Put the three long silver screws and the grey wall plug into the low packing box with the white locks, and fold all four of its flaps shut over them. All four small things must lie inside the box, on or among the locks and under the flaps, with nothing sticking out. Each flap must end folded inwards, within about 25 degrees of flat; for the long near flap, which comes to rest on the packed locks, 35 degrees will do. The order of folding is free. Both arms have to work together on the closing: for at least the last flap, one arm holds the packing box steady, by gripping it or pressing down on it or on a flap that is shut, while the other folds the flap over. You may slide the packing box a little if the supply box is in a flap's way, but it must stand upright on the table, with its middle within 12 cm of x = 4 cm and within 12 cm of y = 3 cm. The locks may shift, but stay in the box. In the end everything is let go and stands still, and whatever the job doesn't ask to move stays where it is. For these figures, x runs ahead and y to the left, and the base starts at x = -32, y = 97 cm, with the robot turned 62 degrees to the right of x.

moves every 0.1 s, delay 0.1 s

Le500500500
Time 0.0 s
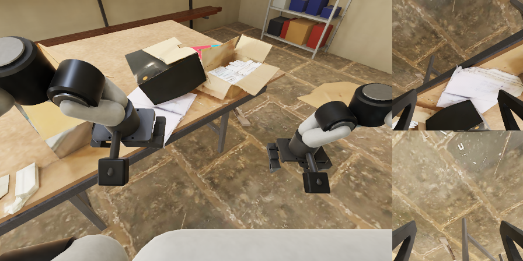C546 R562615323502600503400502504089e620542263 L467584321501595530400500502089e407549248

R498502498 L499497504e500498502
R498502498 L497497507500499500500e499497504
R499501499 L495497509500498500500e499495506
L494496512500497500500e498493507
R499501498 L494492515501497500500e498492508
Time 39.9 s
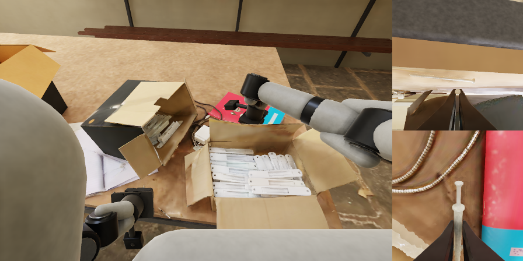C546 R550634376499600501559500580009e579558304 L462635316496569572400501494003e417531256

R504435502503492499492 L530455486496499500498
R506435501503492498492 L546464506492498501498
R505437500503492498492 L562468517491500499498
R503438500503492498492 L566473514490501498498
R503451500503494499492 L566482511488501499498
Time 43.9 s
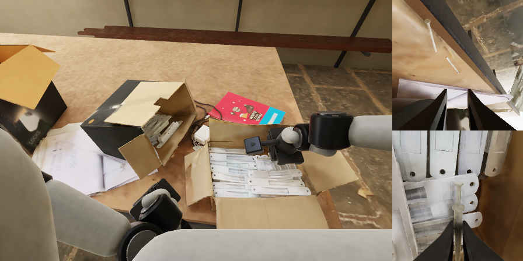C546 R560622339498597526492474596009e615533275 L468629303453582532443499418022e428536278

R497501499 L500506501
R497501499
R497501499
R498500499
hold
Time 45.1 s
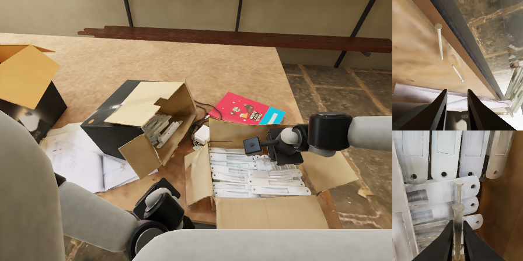C546 R559623339498597526492474596010e615534275 L467632305452582531446501416022e429540280

L485516505
R502490498 L490512504
R503480496500500499500 L493508501
R518481492497503488500 L497507500
R532490487494505477500 L497508500
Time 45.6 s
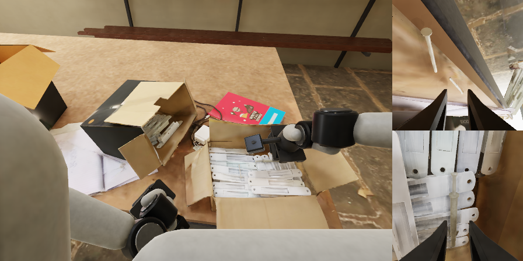C546 R561619338501597525491475596023e614531275 L464638307452582530447500415022e427543278

R526495491496504480500 L497506500
R516494499498502486500 L499503501
R510496501499502492500e491491508 L499502502
R503498501 L499502501
R500498502 L499502501
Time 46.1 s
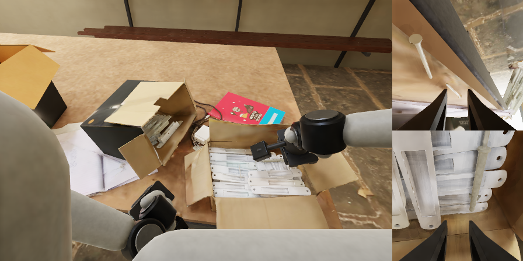C546 R570617333526595519490483598023e610525279 L463639307452582530447500415022e427544278

R501499502 L499502501
hold
hold
hold
hold
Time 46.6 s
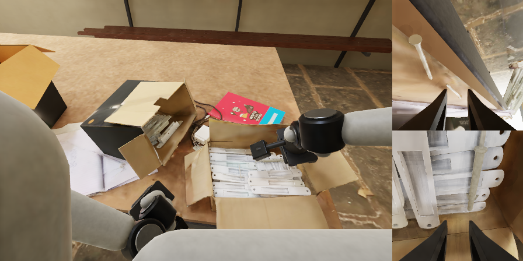C546 R570617334527594519490483598023e609525279 L463639307452582530447500415022e427545278

R504509500501500500477 L499501500500500500478
R507518501501500500477 L499501500500500500478
R511518499499500500491 L501500503501501500490
R513511499 L501500502
R512503500
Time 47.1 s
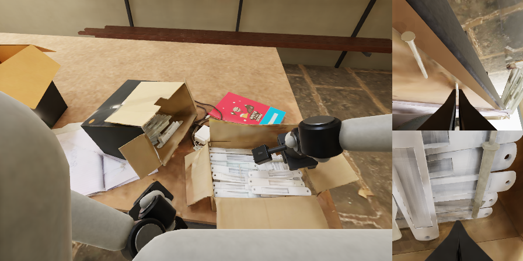C546 R573622334527594519491483598000e610528279 L462639307451582529448499414003e427544278

R516501501
R516500501
R516500501
R518500501
R524499502
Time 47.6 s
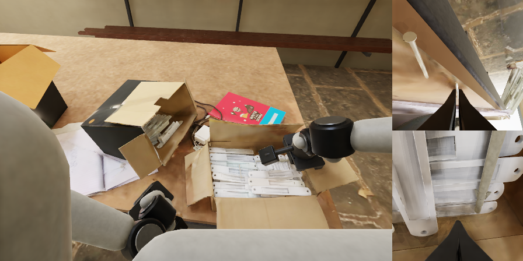C546 R576622334525595519488483598000e612526276 L462639307451582529448500414003e427544278

R529499502501503498500
R536499502502504497500 Le497503496
R541499502502506496500 Le497503496
R544499502501507495500 L498501497
R500500500500500500500 L500500500500500500498 B500500500
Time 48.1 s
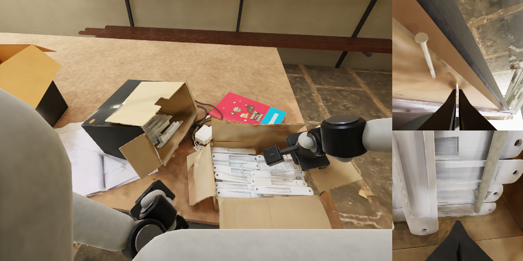C546 R578622334521596520485483597000e613525273 L463639308452582532447501415003e427545277

R500500500 L500500500
R497499501
hold
R498500499
hold
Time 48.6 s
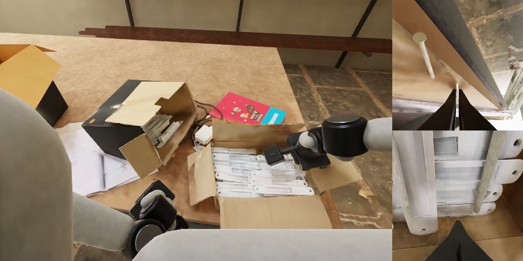C546 R578622335521596520485483597000e613524272 L463639308452582531447501415003e427545277

hold
hold
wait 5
R498486498 L505487496
R497472497 L511474492
R500450496502496506500 L529458498500504498498
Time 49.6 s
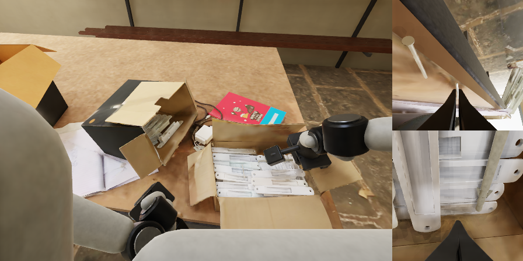C546 R578620334522596520485483597000e614522269 L463637305451582529447499415003e427544277

R506439494503492513500 L543450508500507497498
R520443494504488521500 L555454516499511496498
R528455494504486527500 L559463521497514495498
R533473492504485530500 L563471523495516494498e520486520
R538483494504486529500 L564478519494517494498e523490523
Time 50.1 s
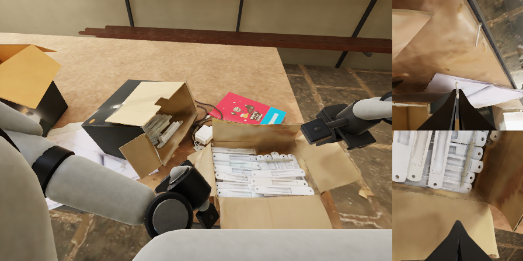C546 R581595331482596524470472591000e617509246 L486618310460587530435497424003e432536284

R535497494503484529500 L568481523496520493498
R532505495503483530500 L569485522495520492498
R532517496502483530500 L561496520494517493498
R529523496502482531500 L557505519495514494498e532504523
R520524497502486525500 L544517517497509496498e535502521
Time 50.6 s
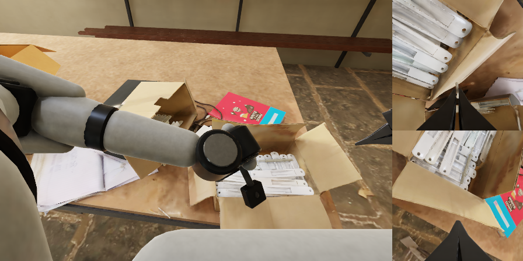C546 R602594330432572515464450578000e620518254 L517611321480593530415499447003e442537294

R513522496501489519500e509577524 L534520519500505498498
R504512499501493511500 L524523516
R503509494499497505500e508528492 L520524511
R505509490 L513513505e515503506
R500503495 L508503502e508495503
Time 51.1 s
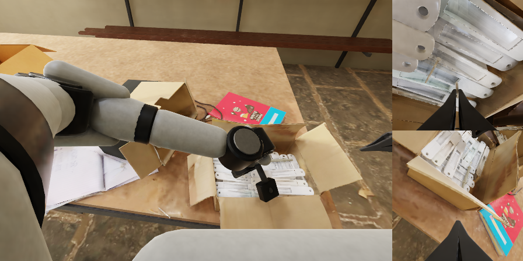C546 R607601329417556505466442574000e622541265 L528622329483594529412499452002e453542300

R500495503 L504497501
R500495503 L503497503
R500495502 L503498502
R500497501 L503498502
R500498501 L502499502
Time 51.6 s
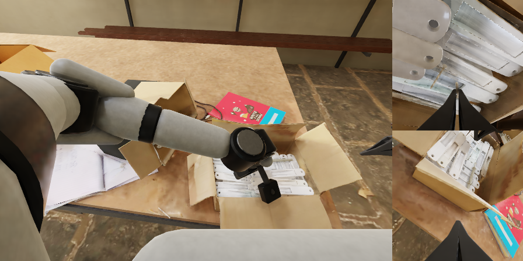C546 R607601328417556505466442574000e623541265 L530622329484594529412500453002e455542301

hold
hold
hold
hold
L500500500500500500521
L500500500500500500521
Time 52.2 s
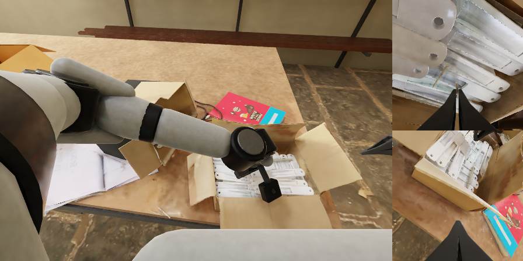C546 R607601328417556505466442574000e623541265 L530622329485594530412500453004e455542301

L500500500500500500515
hold
hold
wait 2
L495487492
L490474484
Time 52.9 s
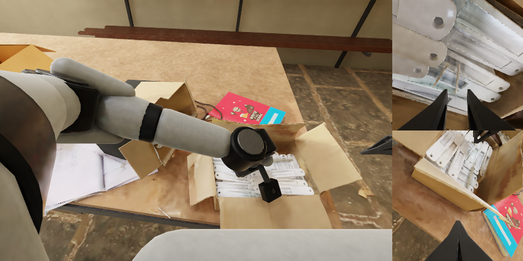C546 R607601328417555505466442574000e623541265 L530621329485594530412501453021e454540300

L471473471499497500500
L451481464498493501500e466464477
L437496462496490502500e461467470
L438502469498489500500
L438507468497488499500
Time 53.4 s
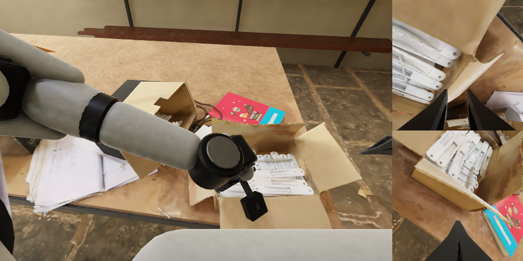C546 R607601328417555505466442574000e623541265 L512613313482595525416499445021e442528291

L438509466496488499500
L446519477498490499500
L452529487499492500500
L469533497499496500500
L480534502
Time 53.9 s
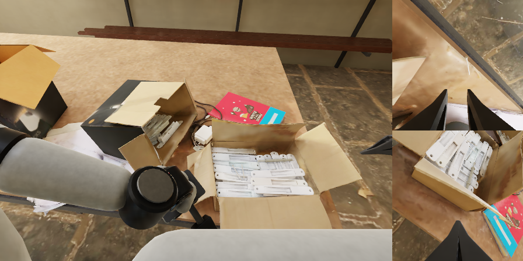C546 R607601328417555505466442574000e623541265 L485623301480596518426497432021e427523274

L494520502
L501507499
L503500499
L503499500
L503499500
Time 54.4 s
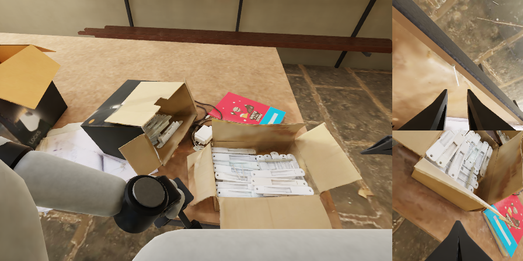C546 R607601328417555505466442574000e623541265 L481631300479596516428496431021e426527274

L503499500
L502499500
L502499500
hold
hold
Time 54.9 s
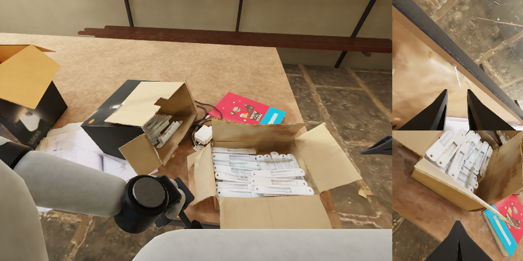C546 R607601328417555505466442574000e623541265 L481630301479596516427496431021e426527274

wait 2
L498508502
L496516504
L494521505
L494521504500499500500
L497514503
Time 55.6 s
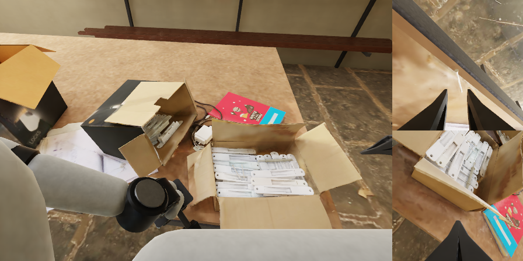C546 R607601328417555505466442574000e623541265 L480635302480596517427497431021e426530275

L498508501
L499504501
L498503502
L499504501
L498504501
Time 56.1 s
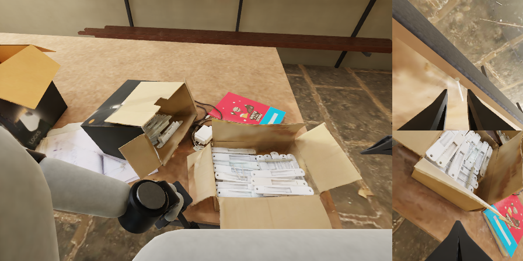C546 R607601328417555505466442574000e623541265 L480638302480597516427497432021e426532276

L498505501
L498506502
L498505502
L499503502
L498502502
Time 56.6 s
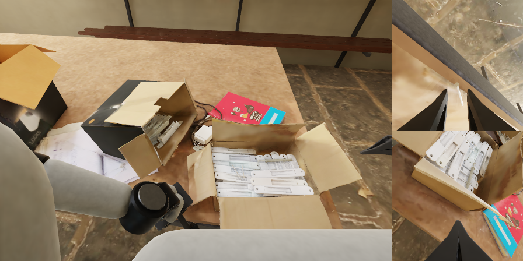C546 R607601328417555505466442574000e623541265 L480639302480597516427497432021e426534276

L498502501
L498501501
L498501501
L498502501
hold
hold
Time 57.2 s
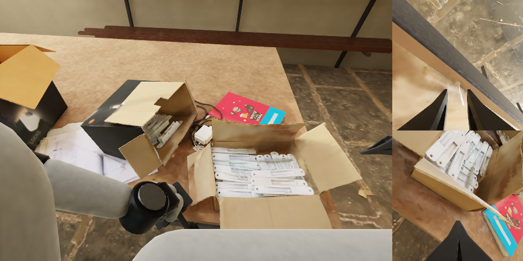C546 R607601328417555505466442574000e623541265 L480640303480597517427497431021e426534277

hold
L499501500500500500479
L499501500499500500479
L499500499499500500491
hold
hold
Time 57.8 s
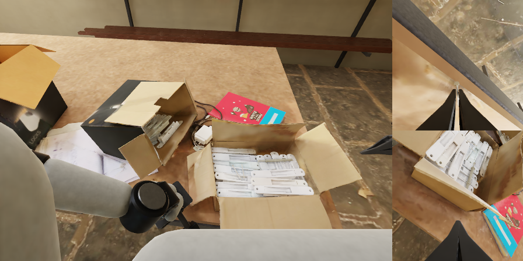C546 R607601328417555505466442574000e623541265 L480640303480596517427498432003e426533276

hold
L502486498
L503471496
L517456505500502500497
L527450513501504500497
L542452523502508499497
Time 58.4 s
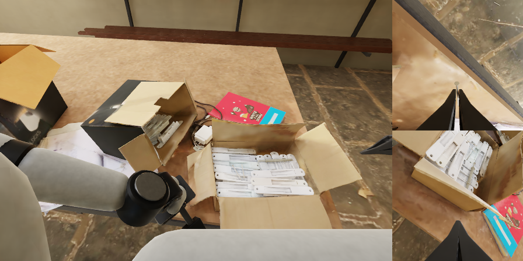C546 R607601328417555505466442574000e623541265 L484628303480597516426496432003e427528275

L549458525501510499497
L556470525501511499497
L559478525501513499497
L554493526500512499497
L548503525500509500497e535512532
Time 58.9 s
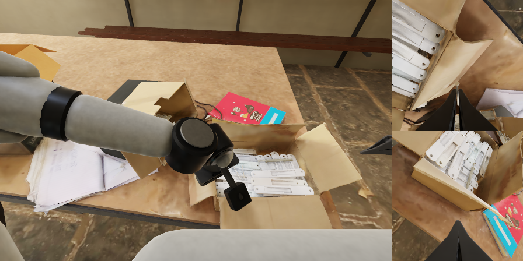C546 R607601328417555505466442574000e623541265 L509611319486596523415501447003e436526287

L536519517499505500497e532517526
L528526514499503500497
L521527512
L517524511
L512512505
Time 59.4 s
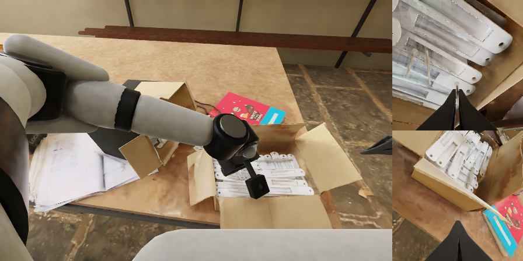C546 R607601328417555505466442574000e623541265 L523621328486597522413498451003e449534298

L506503502
L503499501
L502499502
L502499502
L502498502
L501499502
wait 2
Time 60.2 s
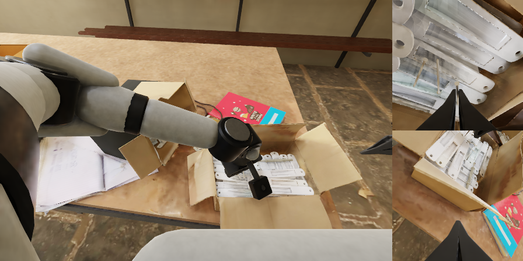C546 R607601328417555505466442574000e623541265 L525623329487597522412499452003e451537299

hold
L500500500500500500540
L500500500500500500540
L500500500500500500540
L500500500500500500540
L500500500500500500540
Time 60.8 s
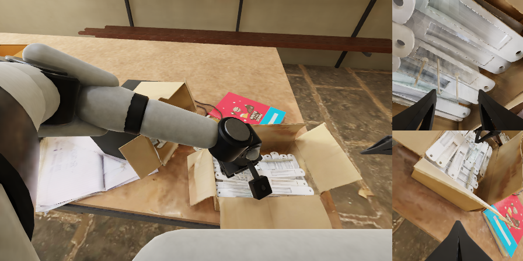C546 R607601328417555505466442574000e623541265 L525623329487597522412499452053e451537299

L500500500500500500529
L500500500500500500513
hold
hold
hold
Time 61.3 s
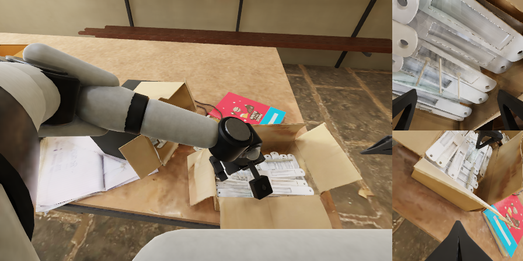C546 R607601328417555505466442574000e623541265 L525623329488597522412500452088e450536298

hold
L498485498500500499500
L496470497501500497500
L479463486505501484500
L462467475508501473500
Re503505495 L445481468509500468500
Re504506494 L444488470510499466500
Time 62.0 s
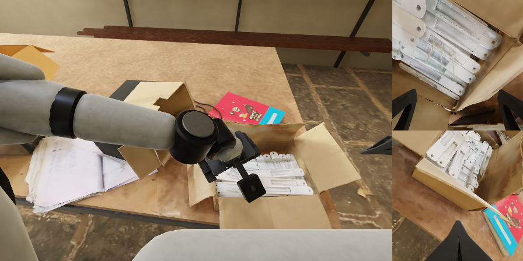C546 R607600329417555506466441573000e623541265 L519608322516594532414529458089e433527283

R501504496 L446494469509499464500e464470401
R500507495 L449497471509498464500e484475420
L457513482510498467500
L467527491510499470500
R498512503501499501500 L488547490503501481500
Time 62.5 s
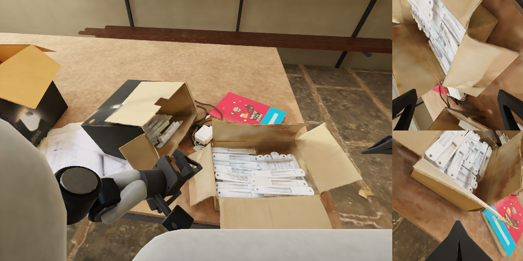C546 R607600329417555506466442574000e624543263 L496608310565558548449581471089e418519249

R496524503 L506554495500501492500
R486535502 L526535507500502497500
R480537501e499531497 L534520510
R477521503e503519490 L533508512e501529511
R473513497 L529503515e500526506
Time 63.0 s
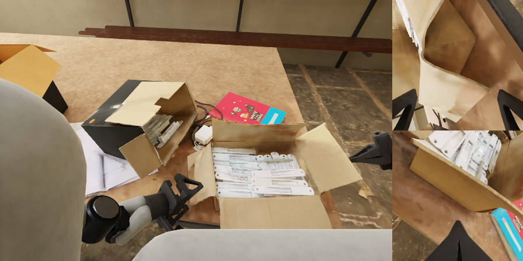C546 R602612331417555506466440573000e623551264 L502626311573550547458587473089e418537262

R483500494 L514492501
R489487498500500498500 L504476497
R487478500501500495500 L502459499498500499500
R481476500501499493500 L503449502497499501500
R476481499500499492500 L511447505494497503500
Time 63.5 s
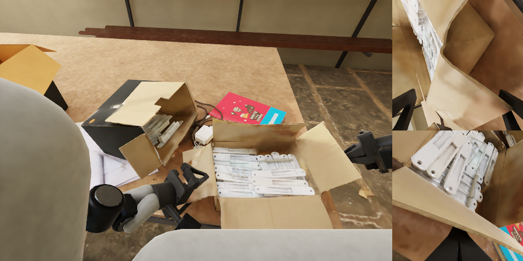C546 R591609329418556506465441573000e625543260 L505618313571553546457585469090e417535260

R472487498499499491500 L509455508490492505500
R469495497499499491500 L522465509486488506500
R469501498500499491500 L532472512485485507500
R472509498500499491500 L544488508485486505500
R475512497500499492500 L549500505485487504500e526529564
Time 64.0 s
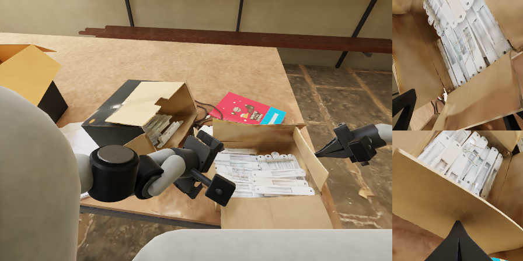C546 R576606329427568505456448574000e625529258 L514601319555570546458571443090e418528261

R483513498500500494500 L544514501487489503500e533531563
R488513499500500496500 L537522501490492503500
R492514500500500497500 L523526500493495502500
R490514499500499498500 L514527498495497501500
R491514498500499498500 L508525498496497501500
